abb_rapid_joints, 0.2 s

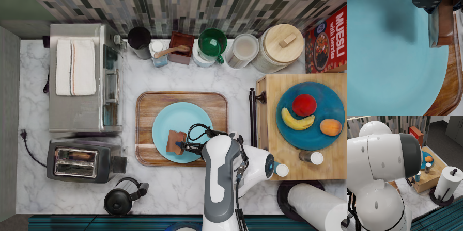R joints 49 3 -66 -147 57 125 -51, 425 28 115, 13 65 -75, 14 74 66, 17. Camera 482 39 1088, 5 1 -100, 0 -100 -1
MoveAbsJ [49.0,3.5,-66.4,-147.2,57.2,124.7,-50.6], vmax, fine, tool0;
g_MoveTo 17.3;

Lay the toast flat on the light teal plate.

MoveAbsJ [47.4,10.9,-64.8,-145.0,62.5,119.9,-55.1], vmax, fine, tool0;
g_MoveTo 0.0;
